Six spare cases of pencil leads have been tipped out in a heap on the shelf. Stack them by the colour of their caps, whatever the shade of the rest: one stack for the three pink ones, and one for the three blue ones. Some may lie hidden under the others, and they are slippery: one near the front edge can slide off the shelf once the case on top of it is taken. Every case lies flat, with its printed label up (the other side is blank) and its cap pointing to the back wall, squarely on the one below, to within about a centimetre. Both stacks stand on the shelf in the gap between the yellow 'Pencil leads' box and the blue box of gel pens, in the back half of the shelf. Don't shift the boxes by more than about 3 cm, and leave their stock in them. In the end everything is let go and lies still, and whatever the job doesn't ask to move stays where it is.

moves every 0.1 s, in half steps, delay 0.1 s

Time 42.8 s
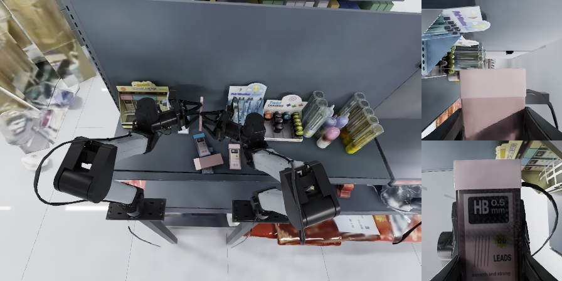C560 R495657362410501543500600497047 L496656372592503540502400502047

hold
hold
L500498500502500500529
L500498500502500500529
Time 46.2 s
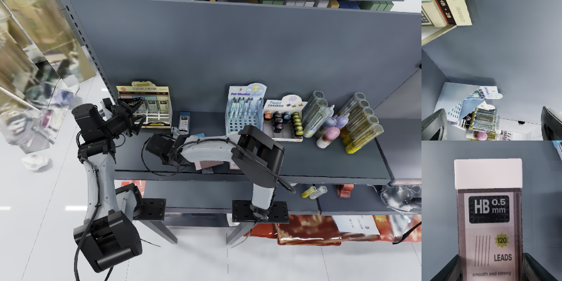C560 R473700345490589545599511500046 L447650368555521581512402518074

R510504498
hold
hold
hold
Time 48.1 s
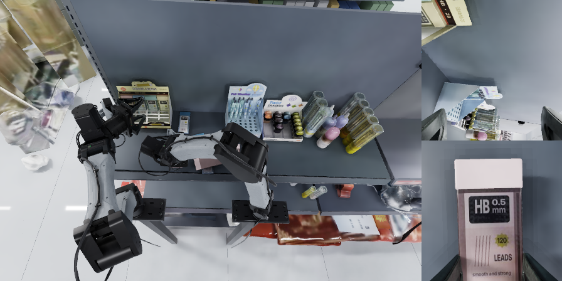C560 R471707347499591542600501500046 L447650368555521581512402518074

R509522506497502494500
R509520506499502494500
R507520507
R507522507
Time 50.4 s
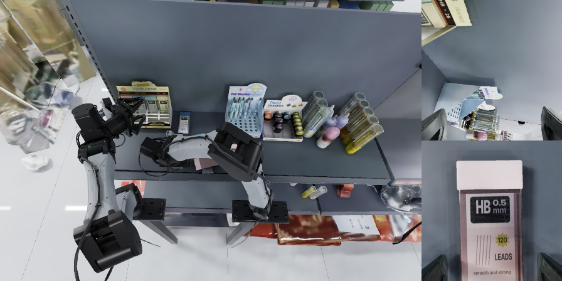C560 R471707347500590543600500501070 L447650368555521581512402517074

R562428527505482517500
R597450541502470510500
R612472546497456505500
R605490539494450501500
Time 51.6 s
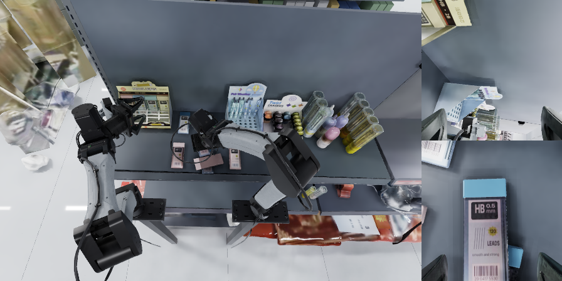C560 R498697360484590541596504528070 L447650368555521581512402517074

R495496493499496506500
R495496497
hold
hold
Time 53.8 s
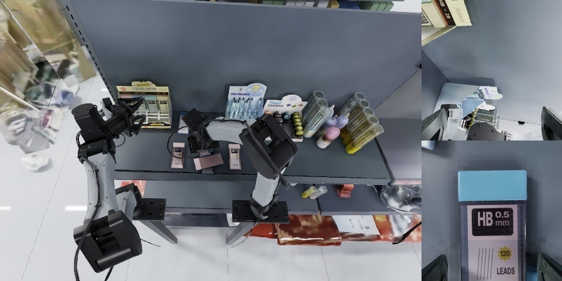C560 R496709362492596527596500528070 L447650368555521581512402517074

hold
hold
hold
R500500500500500500469
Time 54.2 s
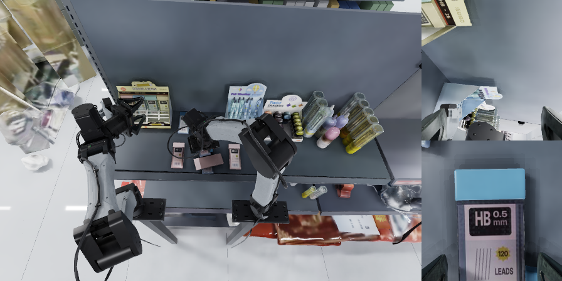C560 R496709361492596527596500528070 L447650368555521581512402517074

R500500500500500500469
R500500500500500500484
R500500500500500500493
R500500500500500500493
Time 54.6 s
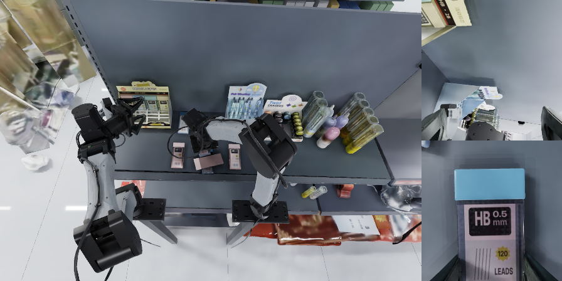C560 R497709361492596527596500528047 L447650368555521581512402517074

R500500500500500500493
R498494500
R498490500502500502490
R498472502507500507490
R499456504512500510504
R490438522519510513500
R485428541523522512490
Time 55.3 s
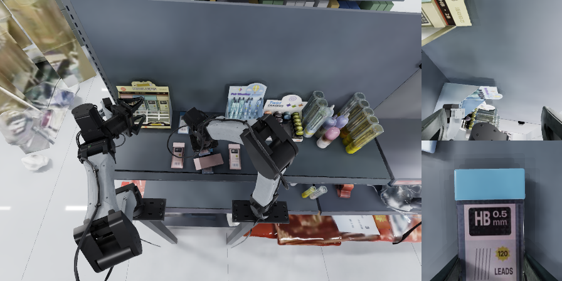C560 R496705362489595530596502527047 L447650368555521581512402517074

R476440568522536508490
R471448587523546504504
R477474582516546497500
R489498563509542492490
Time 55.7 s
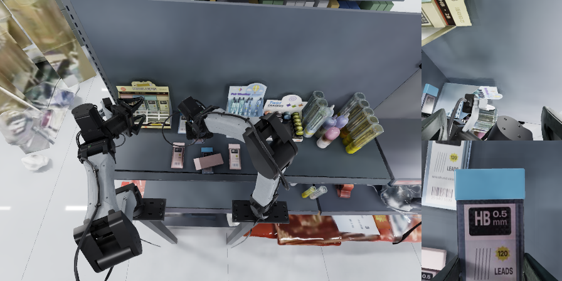C560 R489696375490591541599506509047 L447650368555521581512402517074

R504504532504528491490
R510500512505518493504
R513496502505510493500
R509494502505506495490
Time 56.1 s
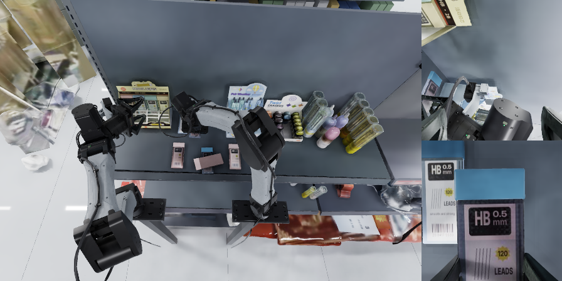C560 R489698378497591541600504498047 L447650368555521581512402517074

R507492505505502495490
R505492505506502497504
R503492506506500497500
R501494504504500497490
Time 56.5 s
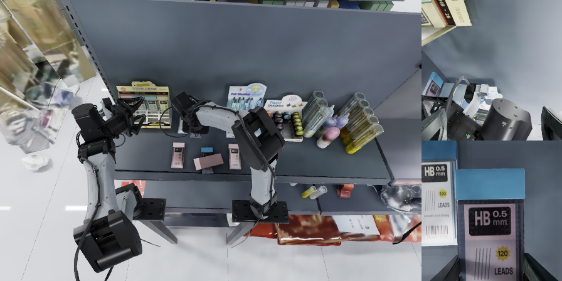C560 R490698379499591542600502497047 L447650368555521581512402517074

R500494502
R498494502502500500504
hold
R498498498
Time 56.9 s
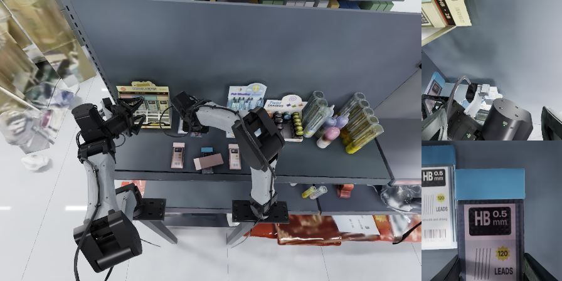C560 R491697379500590543600502496047 L447650368555521581512402517074

R498498498500498502490
hold
R498498498500500502504
hold
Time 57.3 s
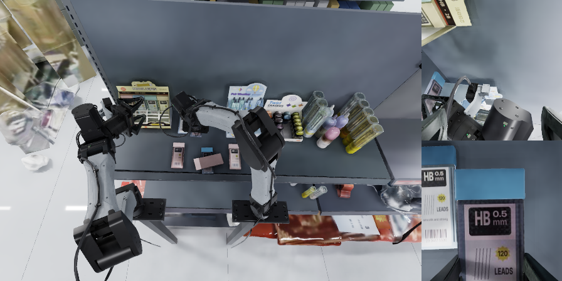C560 R490697379500590543600502496047 L447650368555521581512402517074

R475510517500498500500
R452522537498498498490
R433536555
R431554556495498495504
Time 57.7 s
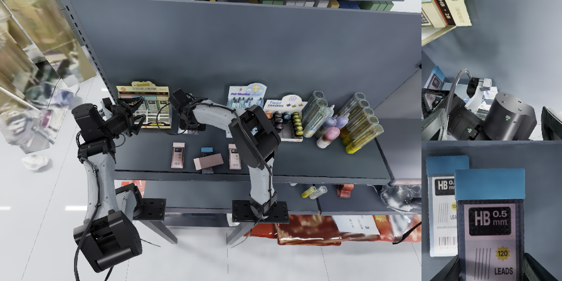C560 R483697385498589545600503497047 L447650368555521581512402517074

R452558537492498491500
R466550527492498491490
R482540514493500493490
R491532508495500493504
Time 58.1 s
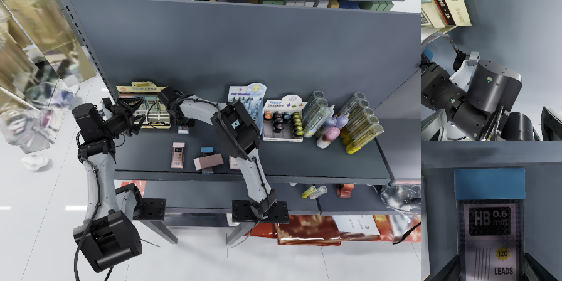C560 R475703391499590543600502498047 L447650368555521581512402517074

R498530500495500493500
R502528498495500495490
R504526497495500495490
R506524497495500495504
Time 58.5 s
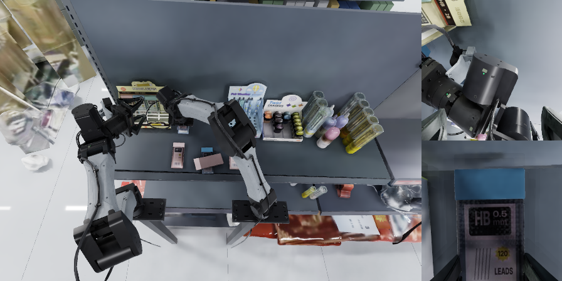C560 R474704392500590543600501499047 L447650368555521581512402517074

R506524497495500495500
R506524497495500495500
R506524497495500495490
R504520497495500495490
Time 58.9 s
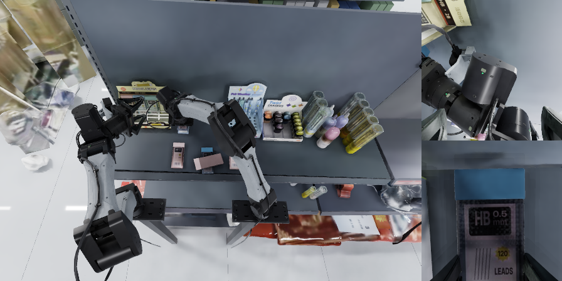C560 R475706391500591542600500499047 L447650368555521581512402517074

R504512499497500496504
hold
R500496502500502502490
hold
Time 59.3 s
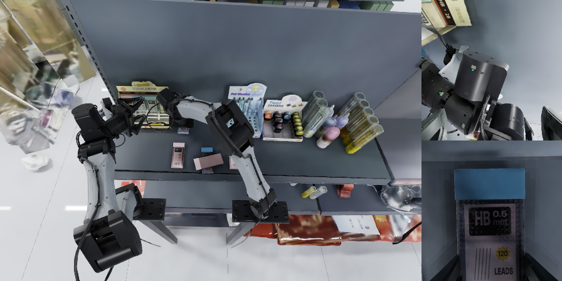C560 R475708391502591540600499499047 L447650368555521581512402517074

R500496502500500502504
hold
R498496500500500500490
R498496500
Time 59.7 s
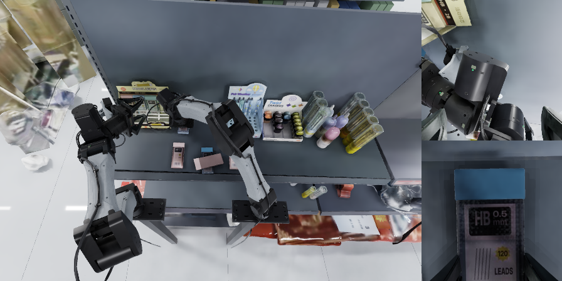C560 R475708391502591540600498499047 L447650368555521581512402517074

R498498500500500500504
hold
hold
R500502500500500500490
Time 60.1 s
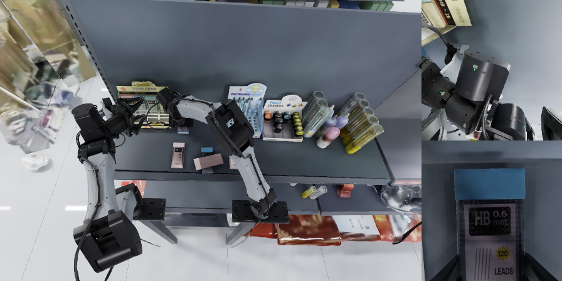C560 R475707391502591541600499499047 L447650368555521581512402517074

R502502500500500500517
R500502500500500500517
R500502498500500500513
hold
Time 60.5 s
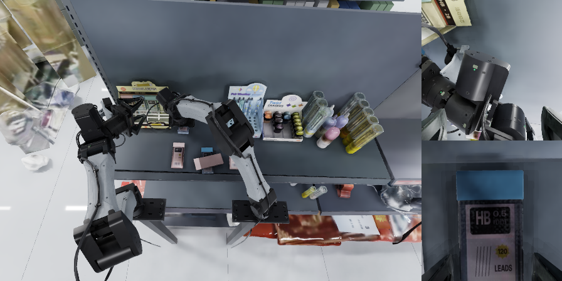C560 R475707391502591541600499499062 L447650368555521581512402517074

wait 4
R502492500502500502500
R502482500503500504500
R501462494507500507500
R500440488510500510500
R497426462512500512507
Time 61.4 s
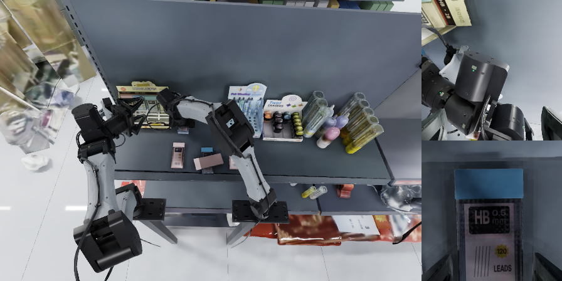C560 R476707390502591541600499499063 L447650368555521581512402517074

R489416439513498516507
R483438395510496512505
R481464365506496511500
R486488348503498507500
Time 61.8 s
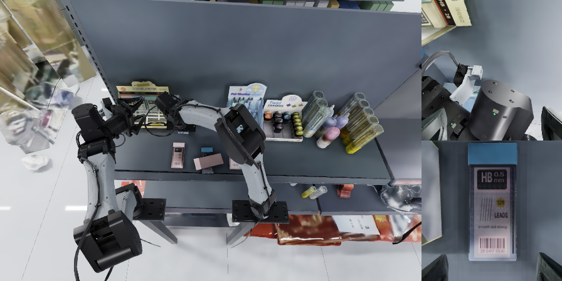C560 R474699375496590544600504502070 L447650368555521581512402517074

R487498346501502508500
R491496376503504507500
R493492399504508509500
R499488441505510507500
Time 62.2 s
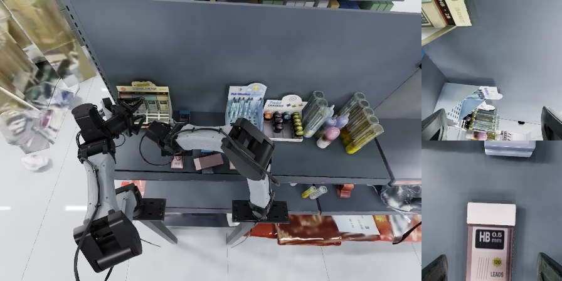C560 R471701350493591542600504507070 L447650368555521581512402517074

R504486469505510507500
R507484493505508505500
R510486498505506503500
R509484502505504503500
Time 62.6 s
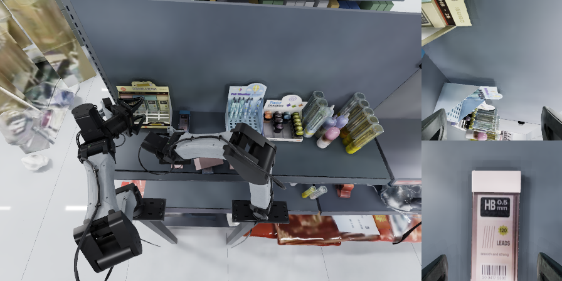C560 R471701347493590543600506504070 L447650368555521581512402517074

R509484502
R507484503
R507484503
R504486501
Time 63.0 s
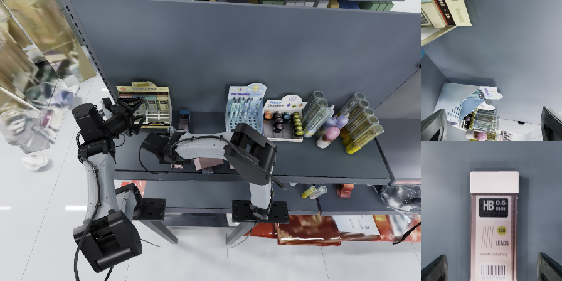C560 R471700347492590544600507503070 L447650368555521581512402517074

R504492501
hold
R504502499
R502502500
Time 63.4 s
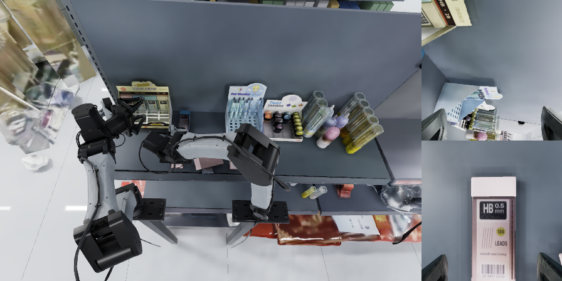C560 R472699347492589545600507503070 L447650368555521581512402517074

R502502498
hold
R501518504497502494500
R498534509497504493500
R496548511494504489500
R492558514493504487500
R491550516494504489500
R489538516497504493500
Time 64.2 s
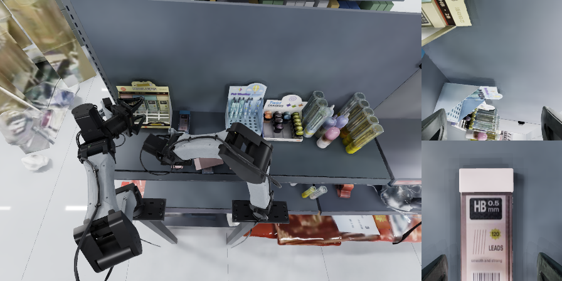C560 R472706347499591542600501501070 L447650368555521581512402517074

R488526514
R490522512
R492516512
R492512512
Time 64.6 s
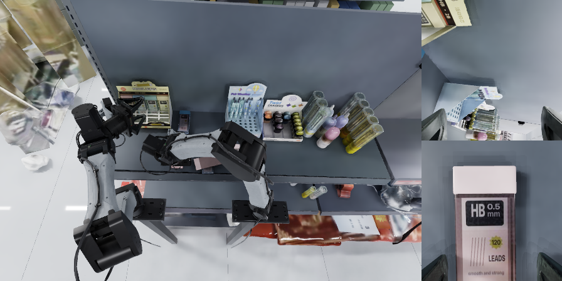C560 R472708348500591542600500501070 L447650368555521581512402517074

R492512510
R492512510
R491512508
R493510507
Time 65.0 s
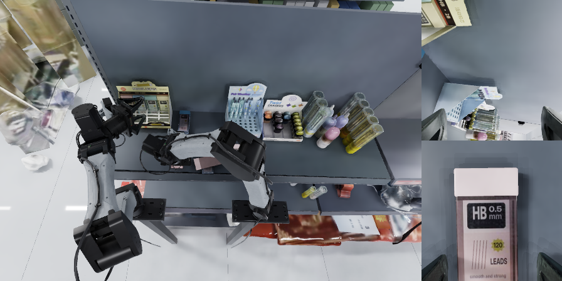C560 R472709349501591541600499500070 L447650368555521581512402517074

R495506505
R496500503
hold
hold
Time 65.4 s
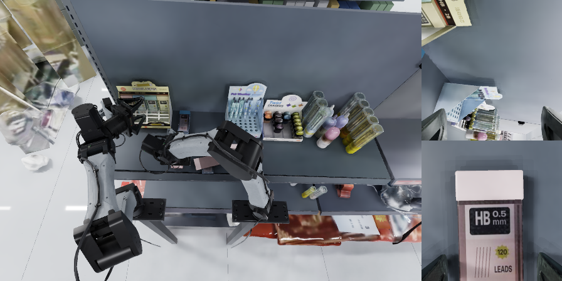C560 R471710349501591542600499500070 L447650368555521581512402517074

hold
hold
R502502500498500498469
R502502500498500500469
R502502500500500500484
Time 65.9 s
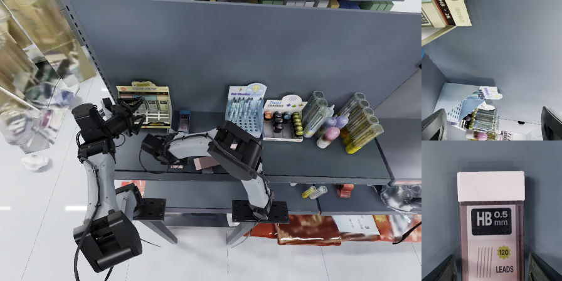C560 R471710350501591542600499500046 L447650368555521581512402517074

R502502498500500500494
R502502498498500498494
R502502498498500498494
R502496498500500500504
R500492498
R500474500503500507500
R500456500505500513500
R513436516507500517500
R528422529510500519500
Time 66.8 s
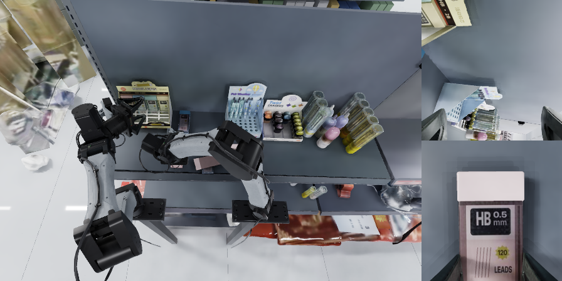C560 R471707350499591542600501499046 L447650368555521581512402517074

R556432561511500516500
R574450582510496510500
R594474602507492505500
R598486612506488501500
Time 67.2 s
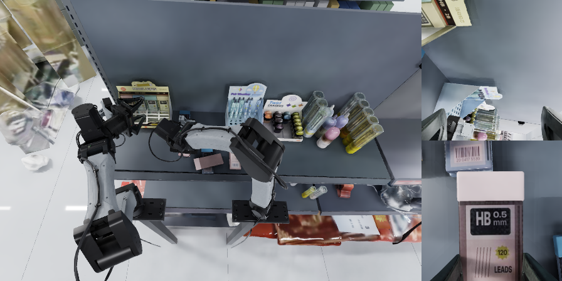C560 R484700363497588547600506494046 L447650368555521581512402517074

R589488607506484501500
R575486598507482503500
R547484575507480505500
R529486556507480505500
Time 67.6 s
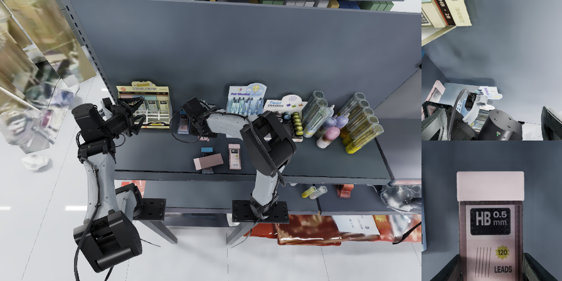C560 R502700381500588548600504492046 L447650368555521581512402517074

R504488530505480505500
R488490512505482505500
R480490504503486506500
R482490503503490506500
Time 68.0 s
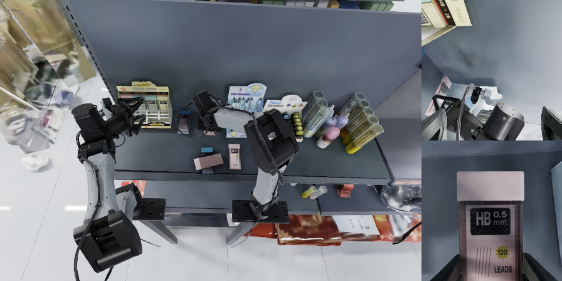C560 R505699384498587548600504497046 L447650368555521581512402517074

R484492501503492506500
R484492501503492506500
R486492501503494506500
R492494500503496504500
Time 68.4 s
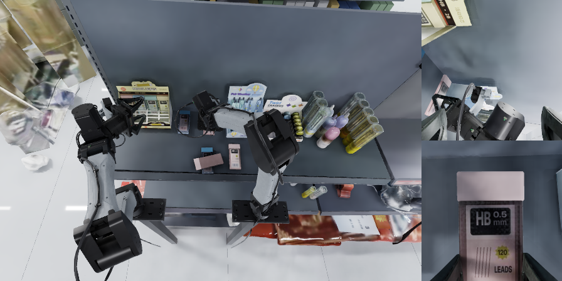C560 R503699385496587549600505500046 L447650368555521581512402517074

R496494499
R500496498
R502496498
R502496498
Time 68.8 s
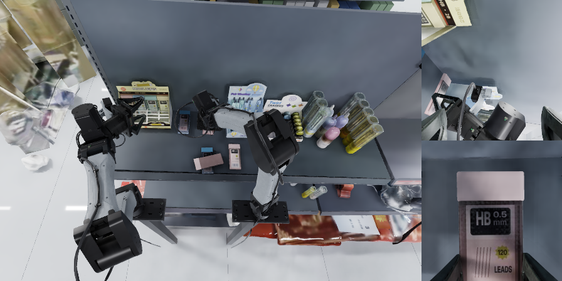C560 R503699385495587549600506501046 L447650368555521581512402517074

R502494500
R500494500
hold
hold
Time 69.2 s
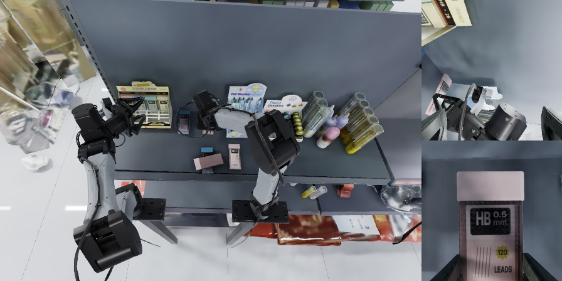C560 R503698385494587550600506501046 L447650368555521581512402517074

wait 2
R499512506498502498500
R497526515493502495500
R494540521491502494500
R491552528488502492500
R492552524488500492500
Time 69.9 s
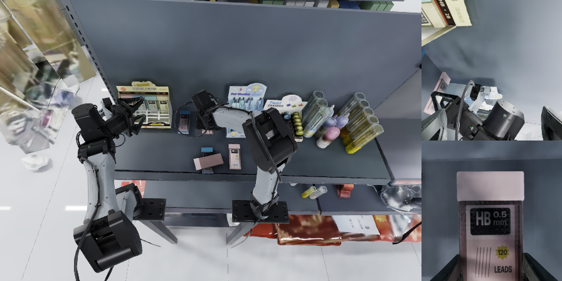C560 R502702386496588547600505500046 L447650368555521581512402517074

R495546519490500492500
R499536516493500493500
R501530514493502495500
R502526510495502495500
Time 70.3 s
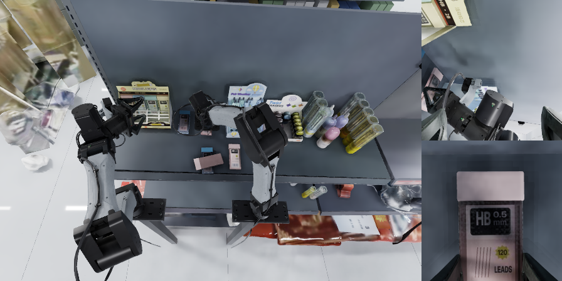C560 R501707388498589545600502501046 L447650368555521581512402517074

R504522509495502495500
R504518509495502497500
R504516509
R505516507
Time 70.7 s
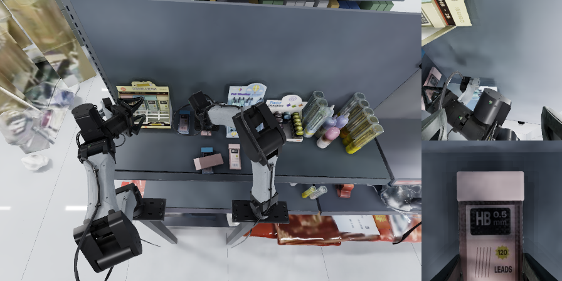C560 R500707388498590544600502501046 L447650368555521581512402517074

R505516507
R505514505
R502508502
hold
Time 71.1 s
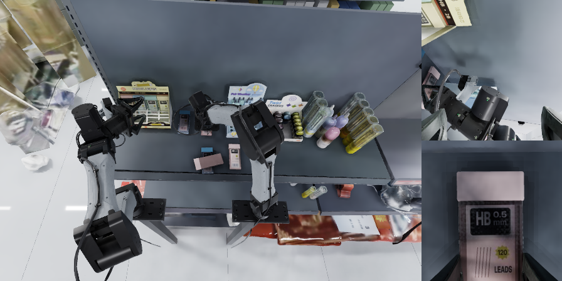C560 R501709389499590543600501500046 L447650368555521581512402517074

hold
hold
R500500500500500500526
R500500500500500500526
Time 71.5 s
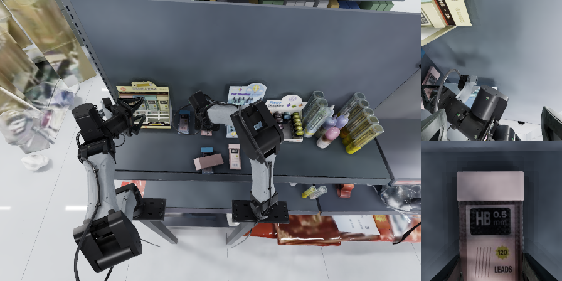C560 R501709389499590543600501500056 L447650368555521581512402517074

R500502500500500500516
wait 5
R500492500502500502500
R500482500504500501500
R504460497509500504500
R507438493514500508500
R523418469514500510500
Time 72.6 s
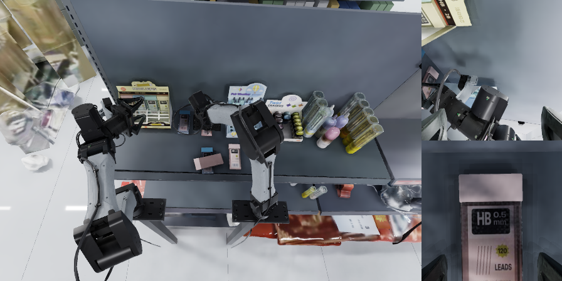C560 R501708389499590544600502500071 L447650368555521581512402517074

R539408446514500508500
R565428411507500503500
R586452384498500498500
R603486363491500494500
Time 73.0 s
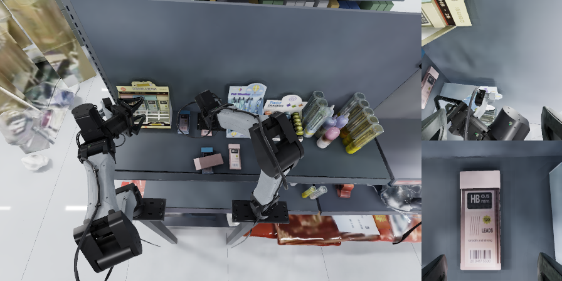C560 R509695378495587549600506500071 L447650368555521581512402517074

R607506356488500490500
R598526360486500490500
R592536369486500492500
R574536395489500494500
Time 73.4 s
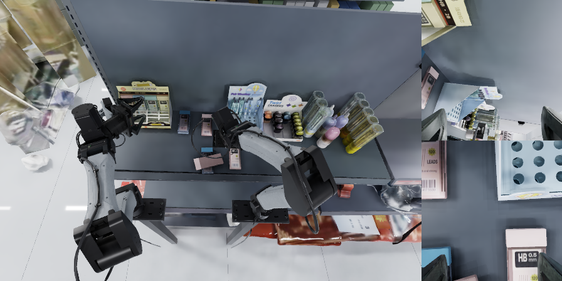C560 R525696357499589545600502499071 L447650368555521581512402517074

R559532414489498494500
R533520447493498497500
R516514468494498499500
R507510482
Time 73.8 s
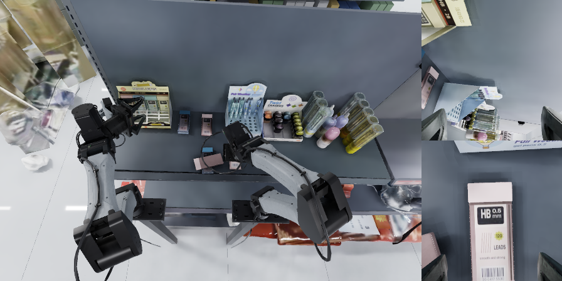C560 R532699348501591542600499499071 L447650368555521581512402517074

R504508487
R504508487
R504508487
R504508489
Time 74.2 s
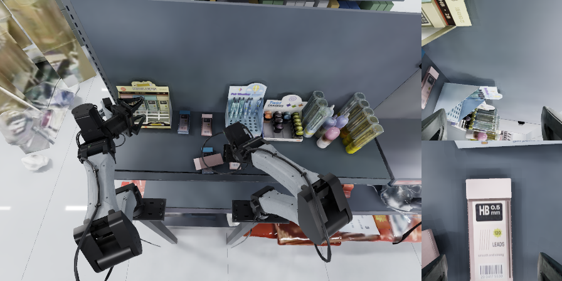C560 R532700347501591541600499499071 L447650368555521581512402517074

R502504491
hold
hold
hold
